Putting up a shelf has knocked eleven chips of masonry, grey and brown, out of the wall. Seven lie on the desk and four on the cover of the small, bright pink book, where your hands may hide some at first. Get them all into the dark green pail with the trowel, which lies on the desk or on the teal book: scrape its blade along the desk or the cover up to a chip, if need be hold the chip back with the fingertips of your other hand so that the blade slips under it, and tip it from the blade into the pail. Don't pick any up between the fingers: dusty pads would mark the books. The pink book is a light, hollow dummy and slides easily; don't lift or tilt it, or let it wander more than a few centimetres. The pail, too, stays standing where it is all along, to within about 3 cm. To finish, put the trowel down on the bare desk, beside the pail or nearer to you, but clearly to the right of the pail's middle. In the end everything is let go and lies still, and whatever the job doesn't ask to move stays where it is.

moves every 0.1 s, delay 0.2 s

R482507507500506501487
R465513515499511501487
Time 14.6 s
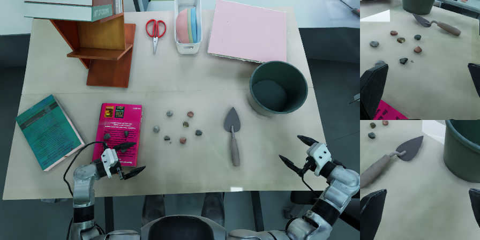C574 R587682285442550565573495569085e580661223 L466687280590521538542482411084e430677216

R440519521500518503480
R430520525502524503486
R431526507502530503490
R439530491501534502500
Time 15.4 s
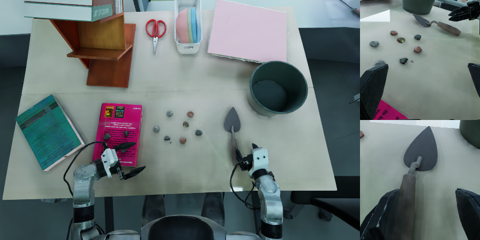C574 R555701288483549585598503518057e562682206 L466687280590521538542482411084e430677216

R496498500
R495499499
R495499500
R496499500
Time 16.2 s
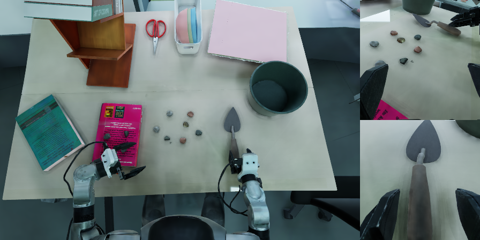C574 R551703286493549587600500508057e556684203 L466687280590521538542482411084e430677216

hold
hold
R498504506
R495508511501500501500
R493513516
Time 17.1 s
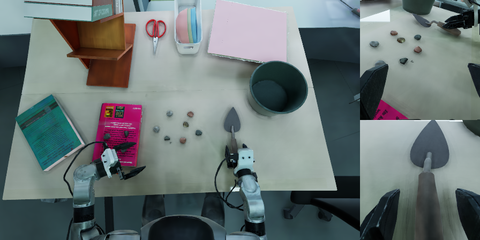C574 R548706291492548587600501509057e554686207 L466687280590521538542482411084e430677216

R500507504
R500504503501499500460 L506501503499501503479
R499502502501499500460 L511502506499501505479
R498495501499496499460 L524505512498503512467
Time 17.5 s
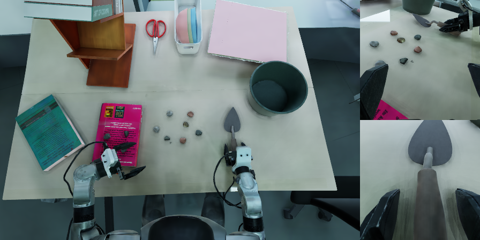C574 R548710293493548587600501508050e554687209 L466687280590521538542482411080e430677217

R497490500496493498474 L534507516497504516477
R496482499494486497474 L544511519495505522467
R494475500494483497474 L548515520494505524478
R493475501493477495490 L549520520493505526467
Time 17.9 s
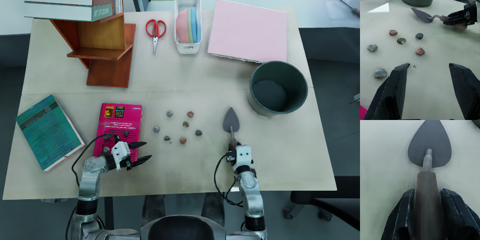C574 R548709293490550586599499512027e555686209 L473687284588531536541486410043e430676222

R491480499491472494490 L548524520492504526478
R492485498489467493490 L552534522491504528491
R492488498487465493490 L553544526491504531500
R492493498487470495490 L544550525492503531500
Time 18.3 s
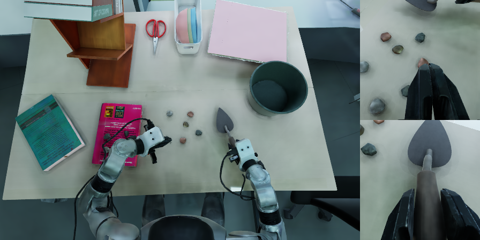C574 R545701292469561573590494544027e568679219 L495690294577558526536494407000e437673246

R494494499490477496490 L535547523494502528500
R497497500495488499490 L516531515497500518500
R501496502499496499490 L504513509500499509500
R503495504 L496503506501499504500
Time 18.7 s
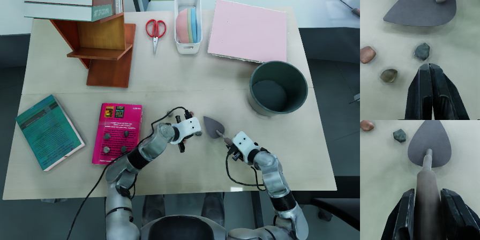C574 R542699291452572551570497571027e576668228 L512702300559579517531497405000e455668262

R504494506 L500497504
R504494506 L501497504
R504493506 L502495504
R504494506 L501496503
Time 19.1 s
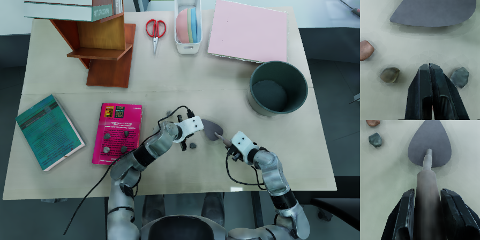C574 R541700290450573546567499574027e576667229 L512707302552584516533497406000e459667264

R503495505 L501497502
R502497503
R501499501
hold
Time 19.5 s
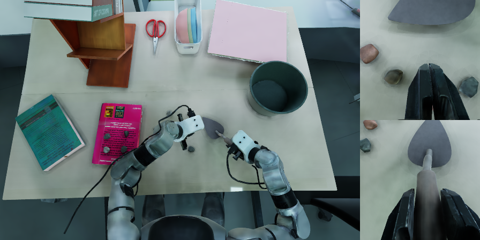C574 R542698291450573547567498574027e576667229 L512705303552584517532499405000e459666264

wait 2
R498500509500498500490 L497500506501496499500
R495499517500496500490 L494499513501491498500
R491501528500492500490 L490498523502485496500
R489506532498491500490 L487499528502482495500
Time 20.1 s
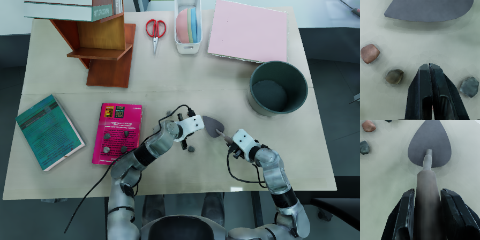C574 R542697294450572548567496574027e576666231 L512705303552584518534499406000e460666264

R487510536497490500490 L485501531503480495500
R488513536497490500490 L486503532503480495500
R491516529497491500490 L487505528503482495500
R495515525498493499490 L487506524502485496500
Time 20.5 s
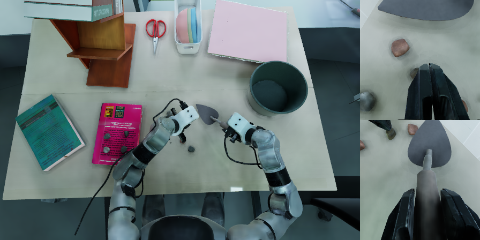C574 R538696307444571544558496581026e571665244 L508705312551581531552500415000e461668264

R496511513498495499490 L492504514501491497500
R497506505499497499490 L496502507501496499500
R498503499 L499499503
R495500499
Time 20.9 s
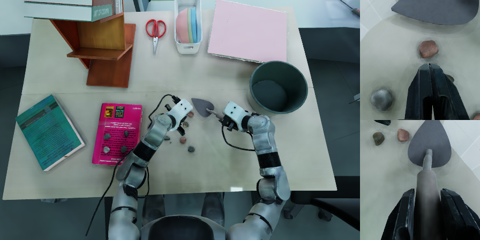C574 R536699315441571539553497585026e565664252 L505707319548578539564499424000e462669263

R495500499
R495499499
R495499500
R497499500
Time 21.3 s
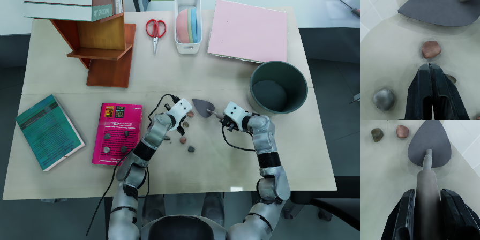C574 R537700315442572538553497585026e565664253 L505707320548578540565499424000e462669263

R498499500
hold
hold
hold
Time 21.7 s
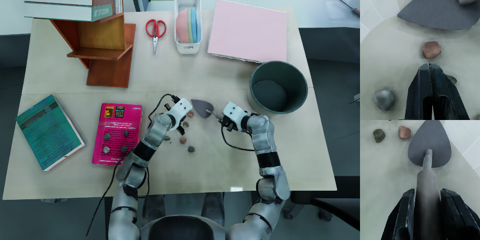C574 R536700315442572538551497586026e565664253 L505707320548578540565499424000e462669263

hold
R499502500501500499490
R499505500501500498490
R498510499503500495490
R498515498503501493490
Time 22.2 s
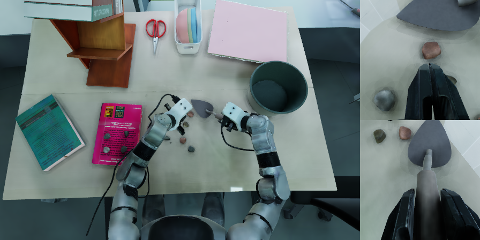C574 R536700315442572538551496586026e565664253 L505707320548578541565499424000e462669263

R499514498503500493490
R500511499503500494490
R501507499502500496490
R500505499
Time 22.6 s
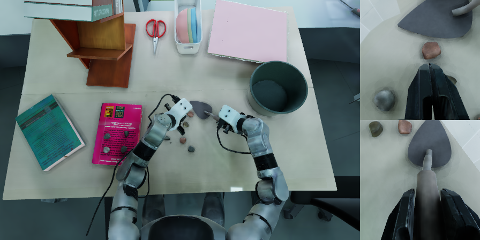C574 R535704314446574540551490585026e565666252 L505707320548578541565499424000e462669263

R501504499
R502504498
R502504498
R502504498
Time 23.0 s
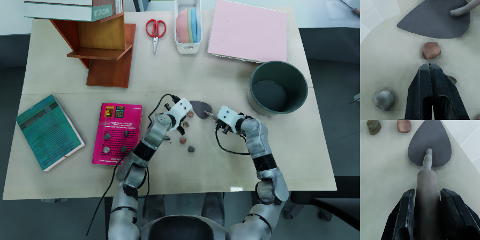C574 R534704315447574542551488585026e565666251 L505707320548578541565499424000e462669263

R502504499
R502503499
R502503499
R501502499
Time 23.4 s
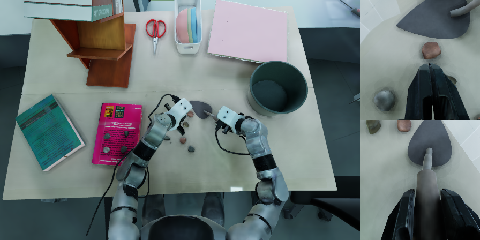C574 R534705314448574542550487585026e565666251 L505707320548578541565499424000e462669263

R501502499
hold
hold
hold
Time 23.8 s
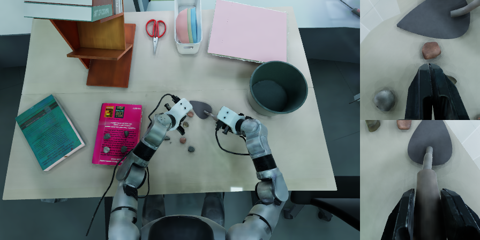C574 R535705314448575542551488585026e565666251 L505707320548578541565499424000e463669263

hold
R500499500499500499490 L500506501
R499499499498501498490 L501511502
R498498498498500498490 L500517503
R496497497498500497490 L499519503
R493498496 L497514502
R491497495 L497509500
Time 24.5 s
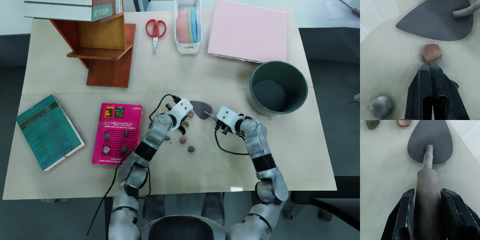C574 R535705314450577541552489585027e564666251 L506709321549577541565499424000e463669263

R488497495 L498504500
R485497493 L498504499
R485497494 L497504499
R486497495 L498503499
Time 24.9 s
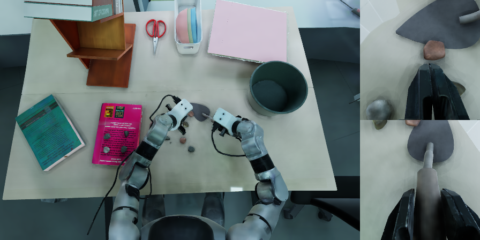C574 R532706311453579539551489585027e564666251 L506712321549577541565499424000e464669263

R490496498 L499500500
R493496500 L500498500
R495495502 L504497502
R496496502 L508496505
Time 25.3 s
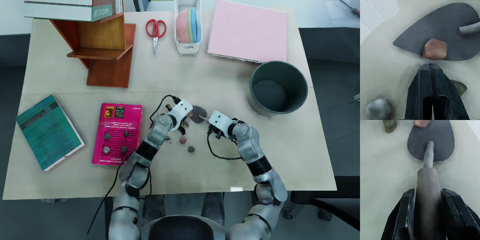C574 R530706310453579539551489585027e564668250 L505712321548577541565499424000e465669263

R496496502 L511496508
R496495502 L512498509
R497496502 L510499508
R498496502 L508500507
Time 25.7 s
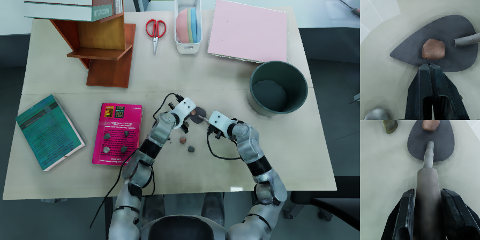C574 R529706309453579539551489585027e564668250 L509711323548578541565500424000e468667264

R498496502 L502500504
R499497501 L500500502
R499498501 L497494500
L494488498
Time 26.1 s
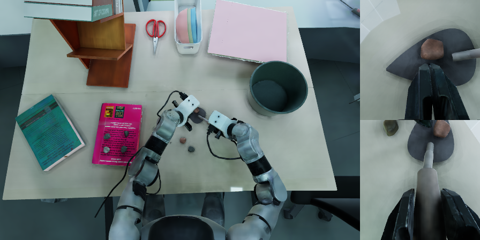C574 R529706310452579539551489585027e564668251 L511711324548578541565499424000e472664266

L489486495
L489487491
R503497501498500503490 L487490489
R505493502496500506490 L488491487
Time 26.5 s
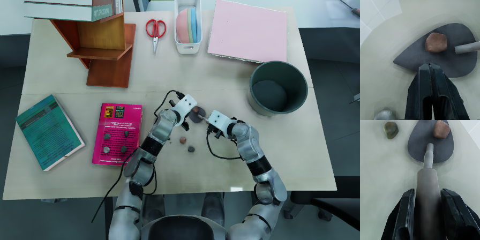C574 R528705310451578539551489585027e564667251 L507709324546578541566501425000e468665265

R507491504495500508490 L491493483499503499500
R510490504495501508490 L493496479498505501500
R507494495497504505490 L497497475496509503500
R504496487499506502490 L498500472495513504500
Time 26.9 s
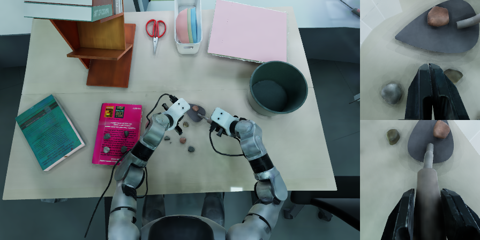C574 R529703311446576537550494586027e564666252 L502707320546579541565501424000e461669263

R501499480500506500490 L500501475495512504500
R500497480501505499490 L499502479496510503500
R500497488501503499490 L502502487496506501500
R500498495 L501500493498503500500
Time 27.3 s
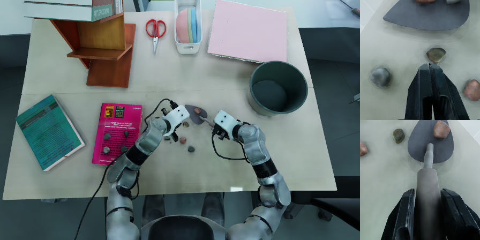C574 R530702307445575537555499584027e566667248 L500706312546582533556502417000e456669262

R502500499 L501500497
R503501499
R503501499
R503502499
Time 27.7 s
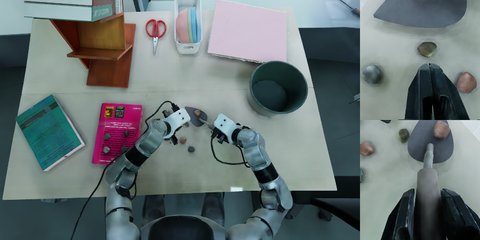C574 R529700304446574539556497583027e568668246 L500707309546584528551501414000e455668262

R503502499
R502502499
hold
hold
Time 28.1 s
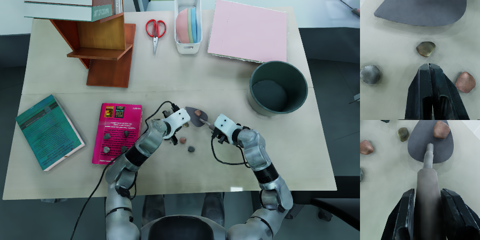C574 R530701304446575539557497582027e568668246 L501707309547584528551500414000e455668262

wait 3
R497504500501500497490 L501506501
R495507500501500493490 L501511503
R491512498501500490490 L501516504
R488513498502499489490 L500520503
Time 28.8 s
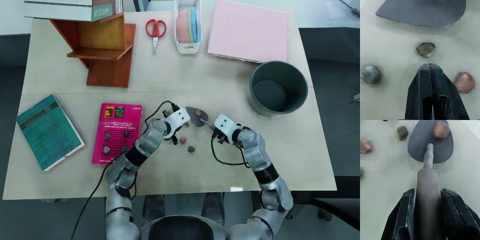C574 R530701304448575540557496582026e568668246 L501707309548583528551500414000e455668262

R487509497502499493490 L499516502
R487505496501499496490 L498510501
R488502495 L498505500
R486501492 L498505499
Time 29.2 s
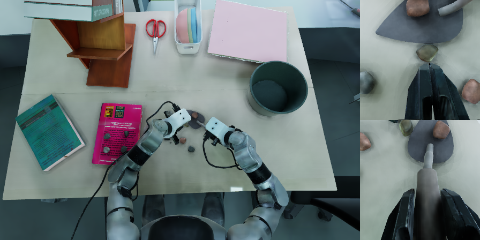C574 R526705303455579541557490582026e565670247 L502711310549583527551498414000e456670262

R486501492 L498505499
R486502491 L499504499
R488502492499497501490 L501501500
R489502493498497502490 L501499500
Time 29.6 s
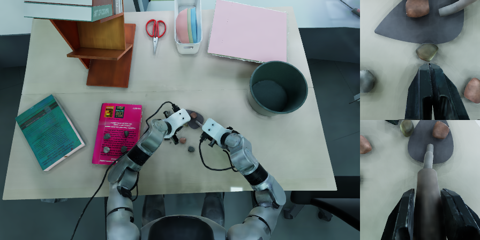C574 R525704303459580544558486580027e564671248 L501712310548583527551499414000e456670262

R489503493498497502490 L503498502
R490503493498497502490 L505498503
R490503494498497502490 L506498504
R494502497 L505498503
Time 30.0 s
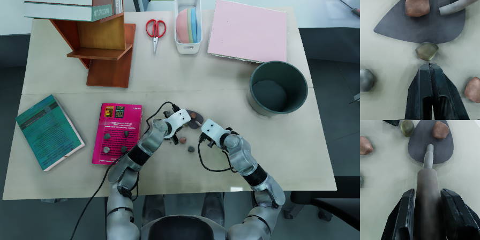C574 R524704302458580544558486580027e564671248 L501712310547584527551499414000e457670262

R498501499 L501499503
L500498503
L497493501
L494487499
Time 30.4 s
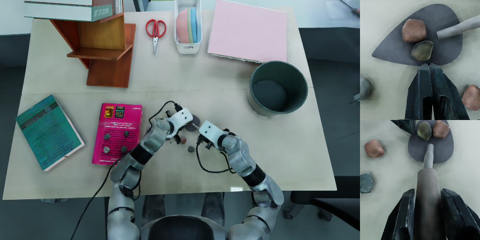C574 R521705301456579542556488582027e563672248 L503712310548584527551498414000e458669262

R502497501498500503490 L490482495
R505493501496500505490 L489480492
R507489504495500508490 L487485497
R508485508496501509490 L484493502
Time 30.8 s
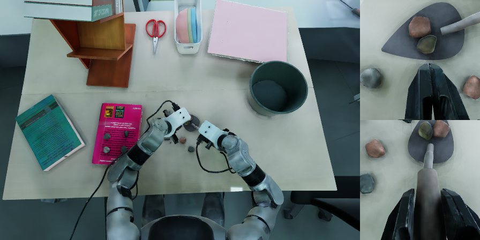C574 R521705300455580540556491582027e563671248 L500709310546584529552501414000e456668262

R503488514498498507490 L478498512
R498491518499495504490 L476500517
R494495525500492500490 L474501521
R491499528500489498490 L475501523
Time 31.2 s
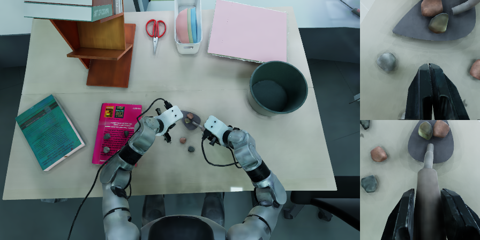C574 R522701303447577535555500584027e564669250 L494706312547584528551500414000e451666262

R493502525500490498490 L479501519
R496502520500492498490 L483501515
R501503511500496498490 L491500508
R502501506 L495499504
